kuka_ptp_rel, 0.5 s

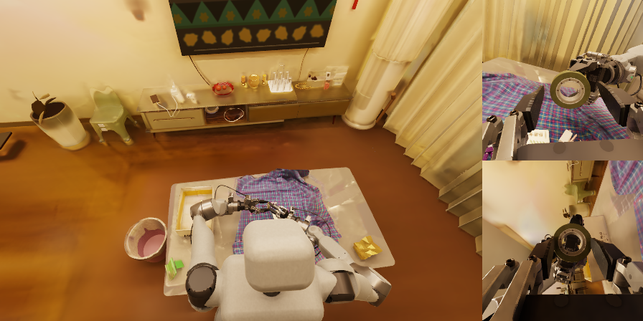R joints -61 46 -5 85 124 -26 -25, 483 -95 205, 62 78 -5, -13 4 -99, 47. L joints 171 83 -50 -42 -154 -38 83, 486 -86 206, -6 -100 -2, -93 5 37, 65. Camera -117 70 1427, 62 0 -78, -4 -100 -3

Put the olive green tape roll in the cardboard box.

R: PTP_REL {A1 -0.07, A2 -0.11, A3 0.04, A4 0.12, A5 0.10, A6 0.04, A7 0.05}
R: GRIP(7.4)
L: PTP_REL {A1 -0.24, A2 -0.47, A3 -0.48, A4 -0.64, A5 0.90, A6 -0.23, A7 -0.63}
L: GRIP(2.2)
